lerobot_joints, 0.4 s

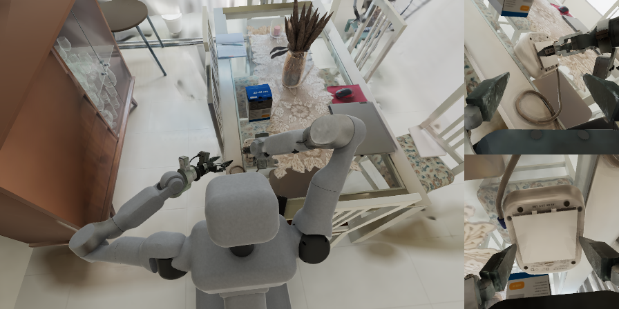R joints -102 -73 54 113 -8 -2 -28, 533 -131 63, 53 0 -85, -1 100 -1, 79. L joints 19 -24 25 -128 -99 20 -11, 451 22 135, 54 -76 -37, -60 -65 46, 87. Camera -155 23 1143, 53 -3 -85, -9 -100 -3
{"right_j1.pos": -102.2, "right_j2.pos": -73.2, "right_j3.pos": 54.0, "right_j4.pos": 113.4, "right_j5.pos": -7.5, "right_j6.pos": -1.9, "right_j7.pos": -28.4, "right_grip.pos": 90, "left_j1.pos": 19.3, "left_j2.pos": -24.3, "left_j3.pos": 24.5, "left_j4.pos": -127.6, "left_j5.pos": -98.7, "left_j6.pos": 20.2, "left_j7.pos": -11.5, "left_grip.pos": 99}

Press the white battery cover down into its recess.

{"right_j1.pos": -100.5, "right_j2.pos": -72.6, "right_j3.pos": 54.3, "right_j4.pos": 114.4, "right_j5.pos": -6.8, "right_j6.pos": -0.9, "right_j7.pos": -28.9, "right_grip.pos": 61, "left_j1.pos": 19.3, "left_j2.pos": -24.3, "left_j3.pos": 24.5, "left_j4.pos": -127.6, "left_j5.pos": -98.7, "left_j6.pos": 20.2, "left_j7.pos": -11.5, "left_grip.pos": 100}
